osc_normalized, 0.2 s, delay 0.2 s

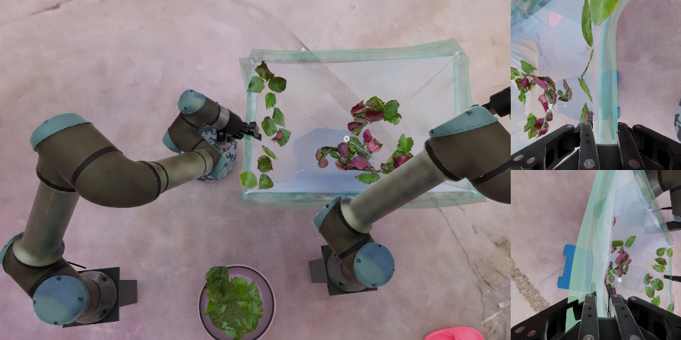R 419 -812 560, -9 58 -81, -3 81 59, 16. L 479 -147 420, -12 -68 -73, 15 71 -69, 26. Camera 1 -8 1581, 29 -10 -95, -11 -99 8

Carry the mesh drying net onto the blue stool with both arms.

[0.001, -0.007, -0.016, 0.000, 0.000, 0.000, 1.00, -0.001, -0.010, -0.019, 0.000, 0.000, 0.000, 1.00]
